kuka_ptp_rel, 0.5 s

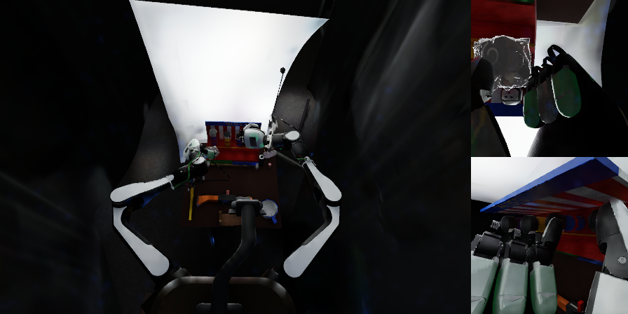R joints -7 -77 107 -101 59 -44, 626 -106 193, 38 5 -92, 9 -100 -1, 43, tips 45 106 70, 47 39 75, 21 76 6, 35 74 -11, 48 72 -25. L joints 10 -76 65 68 74 -73, 548 94 139, 57 -70 -43, 67 70 -25, 26, tips 31 -96 72, 31 -43 75, 20 -73 13, 36 -71 1, 49 -73 -16. Camera -101 -20 1123, 54 0 -84, 0 -100 1

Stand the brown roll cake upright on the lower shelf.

R: GRIP(49.5)
L: PTP_REL {A1 0.87, A2 -9.82, A3 8.43, A4 -0.09, A5 7.95, A6 -2.34}
L: GRIP(0.0)
